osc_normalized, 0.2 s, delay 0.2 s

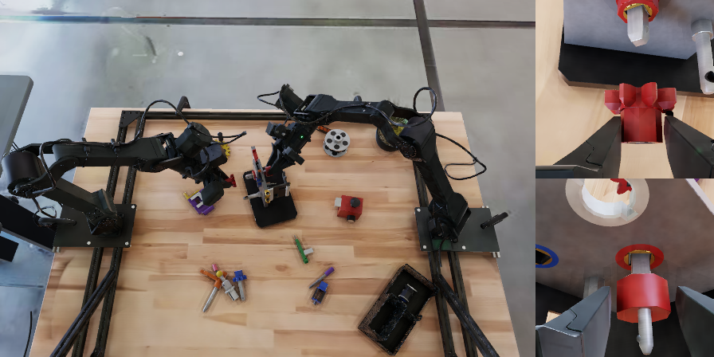R 150 13 86, -64 62 -44, 69 23 -69, 33. L 109 134 90, 0 -65 -76, -93 -29 25, 21. Camera -300 14 1030, 41 1 -91, 1 -100 0

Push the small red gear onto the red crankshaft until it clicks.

[0.000, 0.000, 0.000, 0.000, 0.000, 0.000, 0.28, 0.000, 0.000, 0.000, 0.000, 0.000, 0.000, 1.00]
